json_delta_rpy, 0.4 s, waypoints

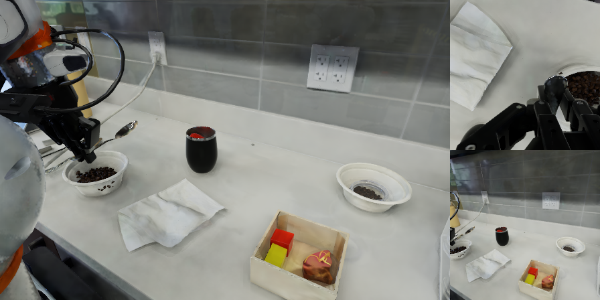R 248 236 148, 22 1 -98, -29 96 -6, 19. Camera 21 -275 427, 71 51 -48, 58 -81 0

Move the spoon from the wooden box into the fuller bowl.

{"arm": {"position": {"x": -22.3, "y": 74.3, "z": -37.3}, "rotation": {"roll": 2.8, "pitch": 0.9, "yaw": -0.3}, "grip": 0.01}}
